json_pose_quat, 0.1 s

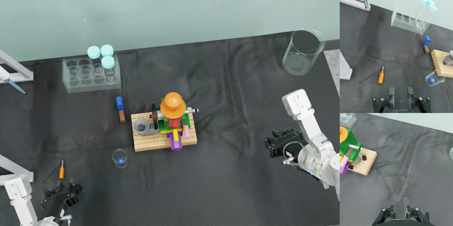R 444 -210 174, 66 26 -70, 37 -93 0, 16. L 404 290 82, 83 -15 -53, 3 -95 32, 25. Camera 86 69 1083, 44 -5 -90, -11 -99 0
{"right": {"position": [0.444, -0.210, 0.174], "rotation": [0.073, -0.906, -0.176, -0.378], "gripper": 0.016}, "left": {"position": [0.404, 0.290, 0.082], "rotation": [0.137, 0.869, 0.092, 0.466], "gripper": 0.025}}

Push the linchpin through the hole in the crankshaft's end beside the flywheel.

{"right": {"rotation": [0.073, -0.906, -0.175, -0.378], "gripper": 0.015}, "left": {"position": [0.402, 0.310, 0.060], "rotation": [0.080, 0.870, 0.033, 0.486]}}
